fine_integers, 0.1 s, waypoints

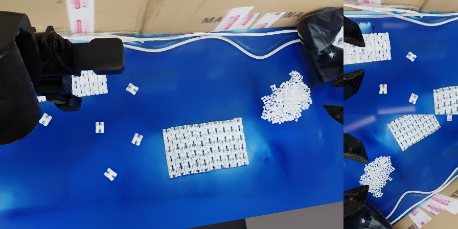R 266 -285 141, 18 29 -94, 86 -51 0, 44. L 350 192 59, -2 -25 -97, -100 9 0, 43. Camera 184 179 851, 11 -20 -97, -14 -97 19
26614,-28521,14111,-25546,-14484,-4581,4359,34952,19195,5868,19875,-21694,2538,4293

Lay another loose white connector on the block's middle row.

26645,-28537,14111,-25498,-14615,-4473,4496,32425,16664,6497,19670,-21847,2504,4518
